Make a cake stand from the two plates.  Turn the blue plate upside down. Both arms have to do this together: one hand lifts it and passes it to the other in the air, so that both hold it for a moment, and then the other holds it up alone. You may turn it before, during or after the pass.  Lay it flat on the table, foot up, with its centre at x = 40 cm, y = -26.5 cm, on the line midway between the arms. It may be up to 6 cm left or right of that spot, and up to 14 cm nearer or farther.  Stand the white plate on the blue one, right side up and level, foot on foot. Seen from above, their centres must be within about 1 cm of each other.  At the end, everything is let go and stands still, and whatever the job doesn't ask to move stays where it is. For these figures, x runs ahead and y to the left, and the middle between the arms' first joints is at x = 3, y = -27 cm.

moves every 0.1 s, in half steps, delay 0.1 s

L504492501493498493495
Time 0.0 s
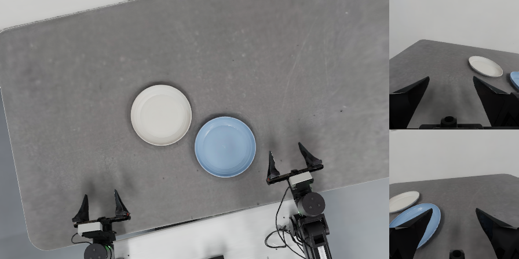C586 R567794262471522593596511527091 L429799228488526596598485516091

L508484502487498485495
L524472503482494478487
L540468504479494473489
L554478504477490471485
L562486506477488471490
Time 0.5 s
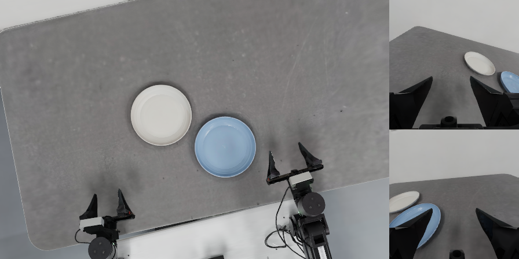C586 R567794262471522593596511527091 L436796228493542590594474520075

L540492504485490481495
L540492506487488481490
L558496507485490481490
L564494508486492479494
L561498510486490479490
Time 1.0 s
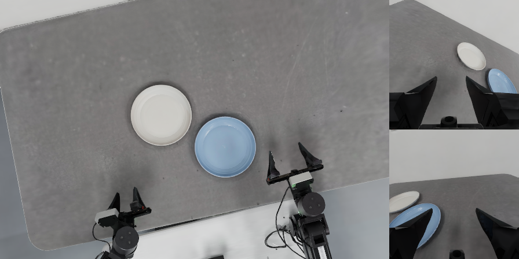C586 R567794262471522593596511527091 L451797229497557582588463529059

L565500511486490479491
L571502512485492481495
L571504512485492481490
L571508512485492481491
L571508512485492481495
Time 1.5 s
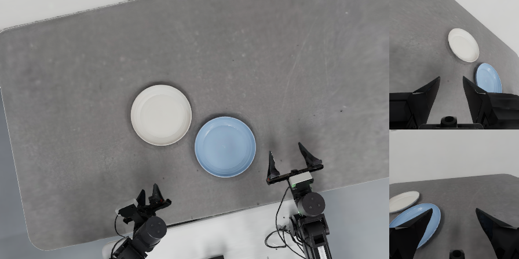C586 R567794262471522593596511527091 L468799232503568574580455538044

L573510512485492481490
L575514513484494479490
L575516513484496479495
L577516513482496478500
L579518513482496478500
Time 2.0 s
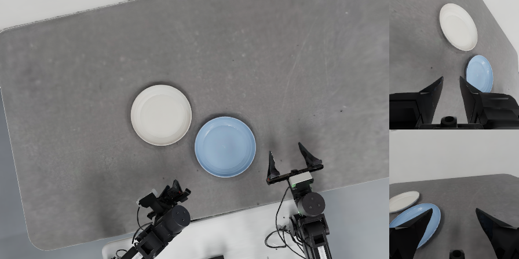C586 R567794262471522593596511527091 L485803234511576564571449549033

L571518514482494478500
L561518512484496479500
L551516512485496481500
L543516510487496485500
L535512511488498488500
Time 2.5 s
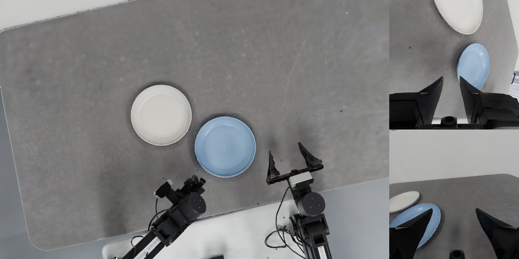C586 R567794262471522593596511527091 L499808237521582554560446558033

L523506509491498492500
L517506507493498493500
L515510507492498490500
L515512507492498490500
L515510509492498490500
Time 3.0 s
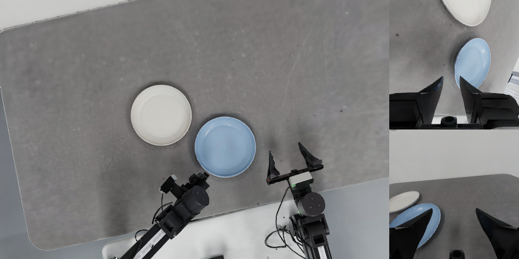C586 R567794262471522593596511527091 L503811238527583548554445564033

L517510509491500492500
L515510509491500492500
L513506507493500493500
L509502504
L506500503
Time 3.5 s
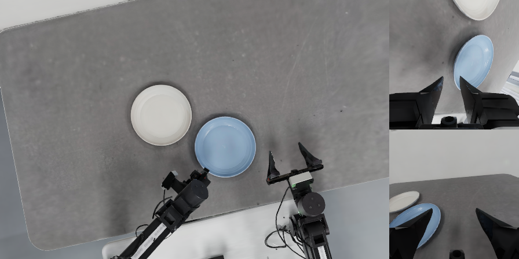C586 R567794262471522593596511527091 L506813239532584543550446568033

L504500503
L504500503
L504500503
L504500503
L504500503
L504502503
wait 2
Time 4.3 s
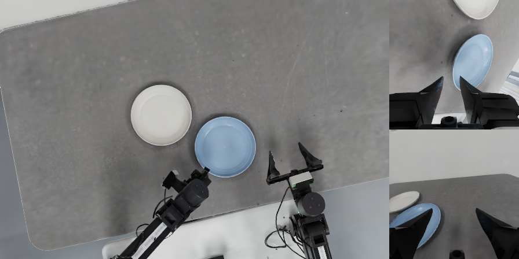C586 R567794262471522593596511527091 L506813240533584543550446568033

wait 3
L508514510
L515530517
L519538520
L518536522
L515526519
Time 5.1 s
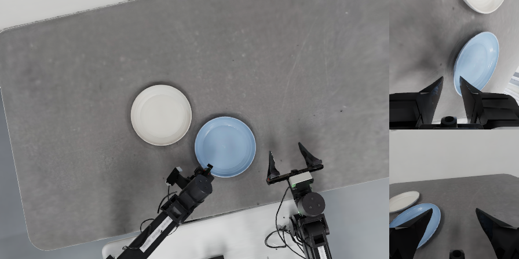C586 R567794262471522593596511527091 L509819242532585542550447568033

L509520516
L506512511
L502508509
L501502504502500500468
L500502502502500502468
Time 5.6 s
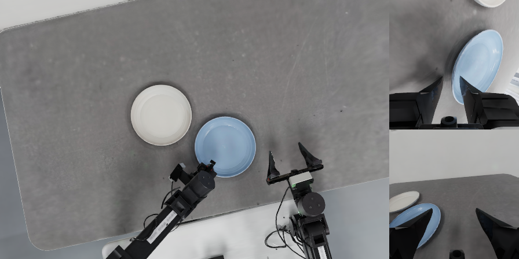C586 R567794262471522593596511527091 L511823245533584543550446568025

L498502502500500502482
L496504499
L496504499
L496504499
L496490499
L496476499
L493460503513504507497
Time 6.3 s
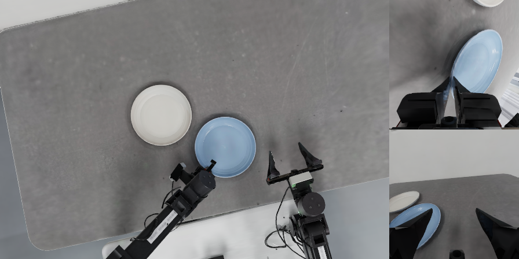C586 R567794262471522593596511527091 L511822245532585543550447568004

L495444507528506512497
R498490500501496496494 L489438516538508516497
R496478501502490490494 L481442523539510518497
R483462503501484484489 L474446530541510518497
R472452507502478480491 L471446533542510516497
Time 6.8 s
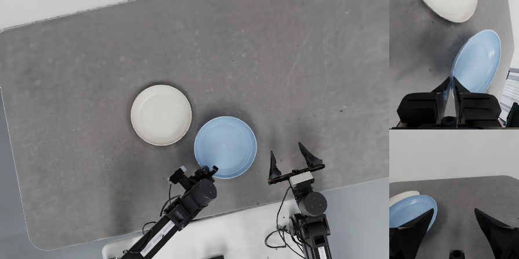C586 R567792262469523592595507530084 L509812246527578557560440553004

R461442511504478478487 L470450537542510516497
R453440513505478476490 L468452541542508516497
R467460510503486482495 L475462532531504510497
R469464512503490484491 L473462533529506510497
R458460514501488484492 L468460537533508510497
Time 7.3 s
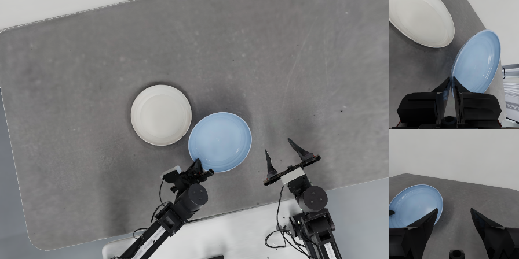C586 R558780264458527587589493545067 L502805252524565573571438532004

R465464514503490486500 L473464532529506508497
R464466515503490486492 L473462535531504508497
R453462519501488484492 L468460539535508511497
R460468515503490486500 L471462535529506508497
R460472517503490486492 L473460535531508508497
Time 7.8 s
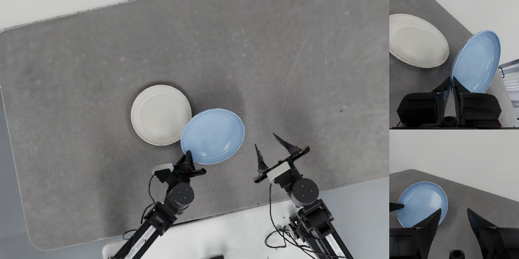C586 R547770267452531582582483554054 L494801259522552583579441516004

R453468521501488484492 L470460539535510509497
R460472517501490486500 L475464532529508508497
R458476516501490486491 L473460535531508508497
R449476523500488482492 L468464537533510510497
R457478520501488486500 L473470532527508509497
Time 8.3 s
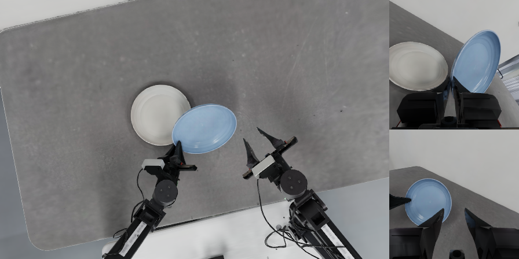C586 R536763271448535578575474561041 L487796267524536590584446500004

R457484522501488484500 L473464532529508510497
R446482524501484482500 L473464533533512510497
R453486521501486484500 L474468528529510508497
R460494519501486484500 L477464524529510508497
R459498521501486486500 L481464523529512508497
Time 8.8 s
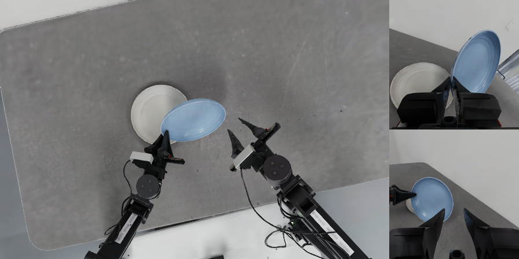C586 R525757277445540573565465568039 L479792274526522594588455486004

R459500521499486485500 L481468523527510507497
R471502515498490487500 L487472516521506506497
R477506512500490490500 L492472511520506504497
R481512513500490490500 L492470511520506504497
R481512513500492492500 L492472511518506503497
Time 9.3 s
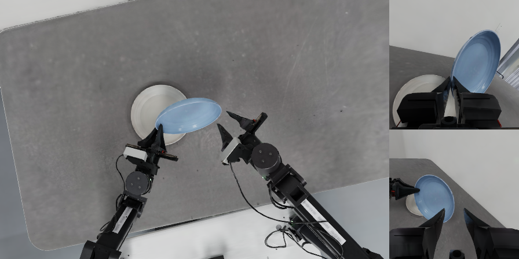C586 R518756281443544569555459572039 L474789279529511595590463476004

R484510511500494492500 L492472511518506503497
R486510511499494494500 L492474509516506503497
R486510509499492494500 L494476509516506503497
R486510509497492493500 L494476509516506503497
R488508508499494494500 L497478506512504500497
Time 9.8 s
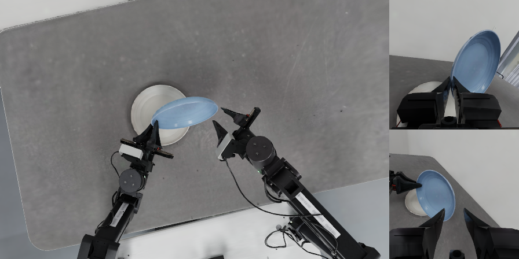C586 R515757283442547566550456575039 L472787281531504595590468471004

R493508505 L500480500510502500497
R497508504 L502482498508502500497
R498508502 L502486498506502499497
R498508502 L502488498
R498508502 L502488498
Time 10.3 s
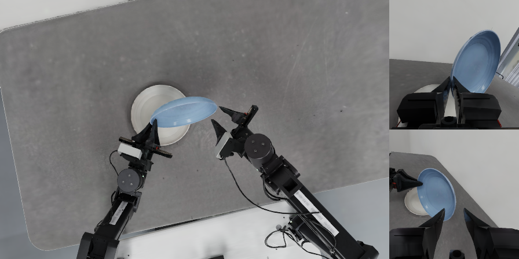C586 R515757283441547566548455575039 L471785282532502595591470470004

R498508502 L502488498
R498508502 L502488498
R498506502 L502488498
R498504502 L502490498
L500494500
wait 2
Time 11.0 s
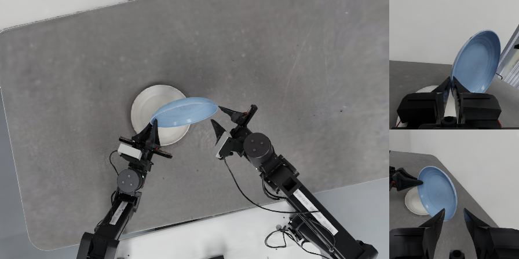C586 R514758284441548565547455576039 L471784282533500595590470469004

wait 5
R491512517498502500500
R482522529496502499500
R485520526
R486512520
R486508520500502502500
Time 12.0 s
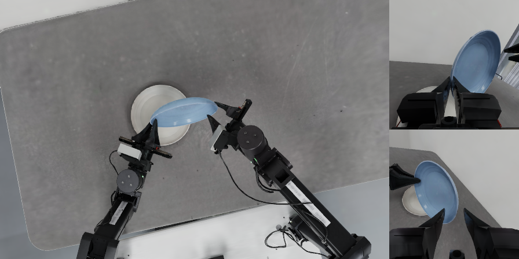C586 R512763288443551564547456577039 L471784282533500594590470469004

R486510520
R491508517
R491504515
R491504515
R491504513
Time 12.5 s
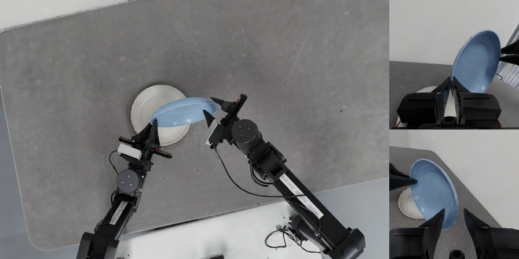C586 R509765291443551564547456577039 L471784282533500594590470469004

R492504511
R492502509
R494500509
R497500506500500502461
R499498504500500502461
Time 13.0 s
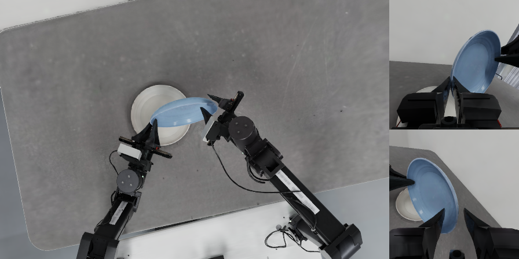C586 R508766293443551564547456577039 L471784282533500594590470469004

R500498502500500502476
R496500497498500502495
R494502497498500502495
R496502497498500502495
R496502497
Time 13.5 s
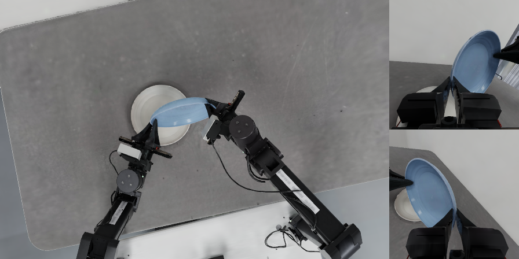C586 R508766294443551565548456576005 L471784282533499594590470468004

R496502497
R496502497
R496502497
R496502497
R496502497
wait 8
L500500498500500500527
L500500500500500500527
